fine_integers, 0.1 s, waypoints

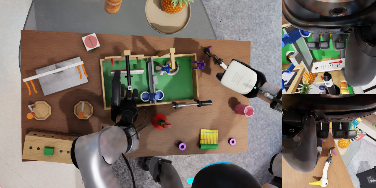R 343 -250 245, 29 -14 -95, -41 -91 0, 13, tips -30 -83 201, -27 -111 212, -11 -72 124, 12 -75 124, 33 -86 130. L 343 126 243, 97 9 -22, -22 -2 -98, 27, tips 3 80 199, 4 125 207, 10 76 122, 32 81 120, 54 87 122. Camera 314 189 1016, -4 -18 -98, 3 -98 18
34344,-24976,24524,29622,-6373,4879,1282,-2955,-8254,20117,-2723,-11123,21150,-1098,-7154,12418,1214,-7542,12392,3251,-8561,13032,34336,12622,24304,-14170,12977,-10336,2705,340,7994,19905,429,12476,20663,992,7610,12183,3222,8051,12009,5359,8656,12164

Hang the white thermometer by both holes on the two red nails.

34383,-24944,24475,29718,-6331,4859,0,-2967,-8108,20188,-2718,-11080,21131,-1098,-7156,12414,1212,-7548,12375,3250,-8561,13031,35268,12766,24973,-13948,12726,-10403,0,338,7936,19925,429,12472,20661,991,7611,12179,3222,8051,12008,5359,8656,12163
